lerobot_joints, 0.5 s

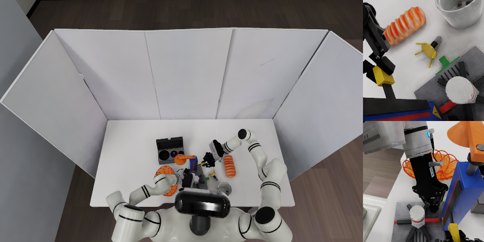R joints 57 97 -112 -41 94 81 -91, 356 -54 130, -16 59 -79, 96 27 0, 12. L joints -18 -108 136 97 156 51 -128, 315 26 43, 37 -43 -82, -84 23 -50, 0. Camera -84 42 1311, 52 3 -85, 2 -100 -2
{"right_j1.pos": 56.5, "right_j2.pos": 97.3, "right_j3.pos": -111.7, "right_j4.pos": -41.3, "right_j5.pos": 94.1, "right_j6.pos": 81.2, "right_j7.pos": -91.4, "right_grip.pos": 20, "left_j1.pos": -18.3, "left_j2.pos": -107.6, "left_j3.pos": 136.1, "left_j4.pos": 97.0, "left_j5.pos": 156.3, "left_j6.pos": 51.2, "left_j7.pos": -128.3, "left_grip.pos": 0}

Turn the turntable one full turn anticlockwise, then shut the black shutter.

{"right_j1.pos": 56.5, "right_j2.pos": 97.3, "right_j3.pos": -111.7, "right_j4.pos": -41.3, "right_j5.pos": 94.1, "right_j6.pos": 81.2, "right_j7.pos": -91.4, "right_grip.pos": 4, "left_j1.pos": -18.3, "left_j2.pos": -101.6, "left_j3.pos": 141.8, "left_j4.pos": 98.7, "left_j5.pos": 151.7, "left_j6.pos": 47.1, "left_j7.pos": -120.2, "left_grip.pos": 0}
